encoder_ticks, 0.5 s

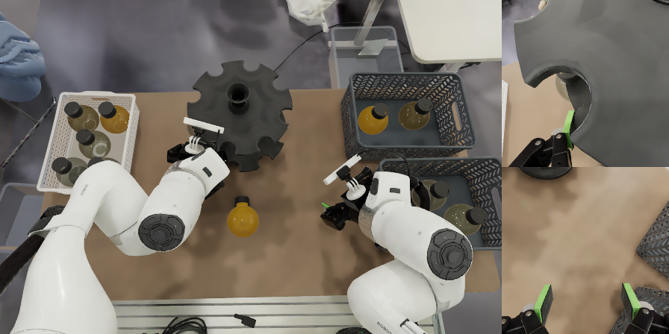R joints 19 -16 4 -157 3 173 -18, 473 -221 109, 46 18 -87, 60 -78 15, 85. L joints 84 -22 -107 -133 29 183 -50, 597 108 122, 71 -8 -70, -17 -98 -6, 41. Camera 292 -5 862, 32 0 -95, -1 -100 0
2261,1869,2091,259,2078,4019,1845,85,3001,1796,830,539,2377,4129,1474,41

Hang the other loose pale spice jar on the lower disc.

2261,1869,2091,259,2078,4019,1845,85,2999,1796,831,540,2376,4129,1476,65
